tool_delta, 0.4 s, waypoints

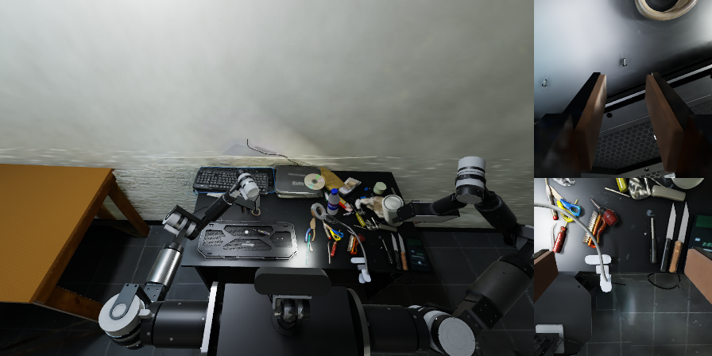R 527 764 440, 0 96 30, 100 0 -1, 74. L -89 1050 649, 0 100 0, 91 0 -41, 22. Camera 1129, 1 77 64, 100 -2 0

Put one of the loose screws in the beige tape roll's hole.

L497500564500499500499
